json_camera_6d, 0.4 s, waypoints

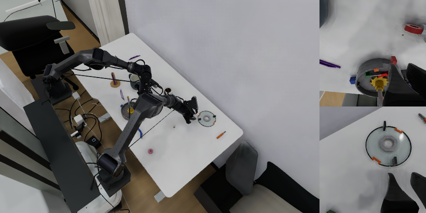R 203 58 1209, 64 38 67, 6 84 -54, 29. L -100 -41 1249, -12 64 76, 73 57 -37, 21. Camera 1095, 0 -55 -84
{"right": {"position": [0.203, 0.058, 1.209], "rotation": [0.766, -0.390, -0.511, 0.064, 0.837, -0.543], "gripper": 0.029}, "left": {"position": [-0.100, -0.041, 1.249], "rotation": [0.670, -0.509, 0.540, 0.732, 0.572, -0.369], "gripper": 0.021}}

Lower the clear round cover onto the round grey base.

{"right": {"position": [0.246, 0.076, 1.237], "rotation": [0.771, -0.387, -0.507, 0.063, 0.838, -0.543], "gripper": 0.029}, "left": {"position": [-0.100, -0.041, 1.249], "rotation": [0.670, -0.509, 0.540, 0.732, 0.573, -0.369], "gripper": 0.022}}
